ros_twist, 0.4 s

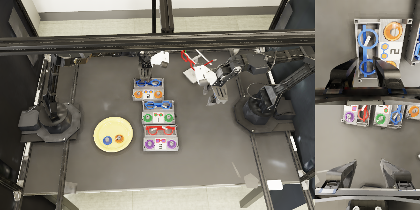R -31 -192 228, -5 35 -94, 99 10 -1, 51. L 203 40 62, -1 -16 -99, -100 5 1, 28. Camera -628 38 1175, 52 -3 -86, -5 -100 0

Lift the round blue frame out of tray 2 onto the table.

right_twist: {linear: {x: 0.000, y: 0.000, z: 0.000}, angular: {x: 0.00, y: 0.00, z: 0.00}}
right_gripper: {position: 0.051}
left_twist: {linear: {x: -0.003, y: 0.007, z: -0.035}, angular: {x: 0.01, y: 0.02, z: 0.01}}
left_gripper: {position: 0.018}
